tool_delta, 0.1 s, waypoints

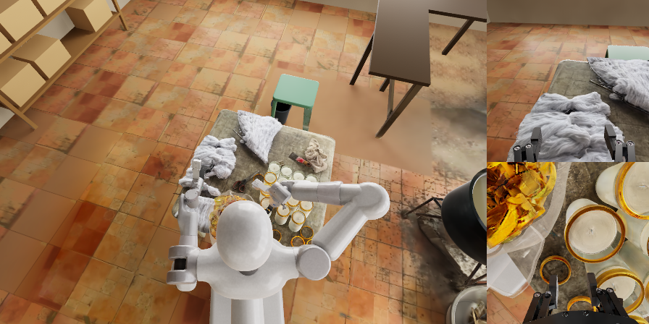R 126 1250 411, -9 100 4, 69 3 72, 33. L -223 1212 676, 14 24 96, 99 -2 -14, 71. Camera 1454, -1 87 49, 100 1 0

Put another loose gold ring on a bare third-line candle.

R484486507501499498499
